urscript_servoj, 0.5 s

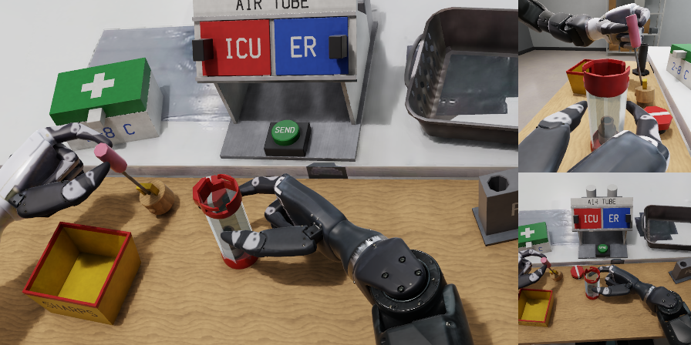R joints -27 -1 11 22 -4 4 33, 439 69 53, -20 98 -9, 98 20 -2, 41, tips 8 88 167, 8 148 177, -5 102 119, -25 104 120, -43 106 119. L joints -21 44 -34 5 -19 -14 9, 463 191 127, 29 -95 -15, 93 24 29, 15, tips -17 91 164, -18 134 174, -2 100 118, 18 103 120, 36 106 119. Camera 18 -210 693, 58 31 -76, 22 -95 -22
servoj([-0.4698, -0.0118, 0.1924, 0.3853, -0.0685, 0.0741, 0.5753]) # right
rq_move(142) # right
set_thumb([0.008, 0.088, 0.167]) # right
set_index([0.008, 0.148, 0.177]) # right
set_middle([-0.005, 0.102, 0.119]) # right
set_ring([-0.025, 0.104, 0.120]) # right
set_little([-0.043, 0.106, 0.119]) # right
servoj([-0.3681, 0.7661, -0.5861, 0.0949, -0.3267, -0.2394, 0.1568]) # left
rq_move(215) # left
set_thumb([-0.017, 0.091, 0.164]) # left
set_index([-0.018, 0.134, 0.174]) # left
set_middle([-0.002, 0.100, 0.118]) # left
set_ring([0.018, 0.103, 0.120]) # left
set_little([0.036, 0.106, 0.119]) # left

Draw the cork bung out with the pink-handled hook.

rq_move(255) # right
servoj([-0.4673, 0.7838, -0.5678, 0.0448, -0.4905, 0.1126, 0.0136]) # left
rq_move(255) # left
